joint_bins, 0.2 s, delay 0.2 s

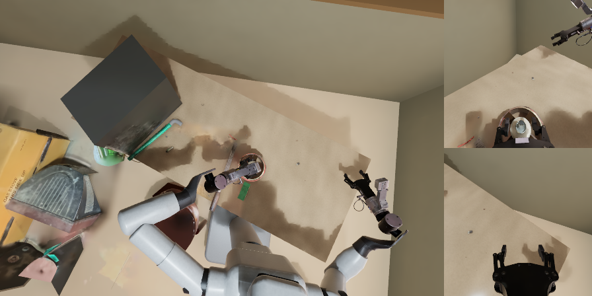R joints -1 29 34 -97 -9 40 66, 465 -442 139, 76 29 -58, 37 -93 3, 71. L joints 75 125 -54 -116 -88 15 1, 430 56 172, 41 -65 -64, -85 -53 0, 50. Camera 367 196 1224, 12 2 -99, 15 -99 0

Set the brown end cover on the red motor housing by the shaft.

128 128 128 128 128 128 128 255 104 101 127 113 128 151 113 255
